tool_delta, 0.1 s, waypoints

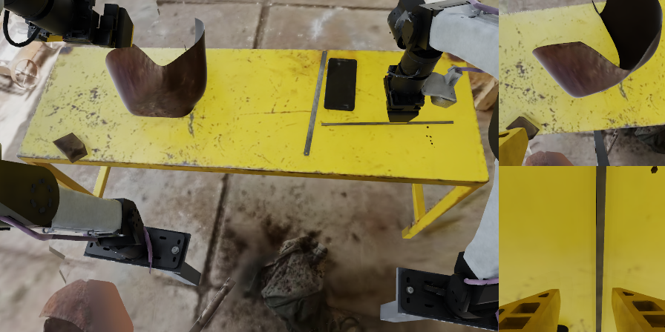R 252 657 438, -1 100 2, -5 2 -100, 36. L -293 405 443, 7 90 43, 98 1 -18, 94. Camera 699, -8 90 43, 100 9 0

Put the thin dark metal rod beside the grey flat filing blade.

R499504502497501500499
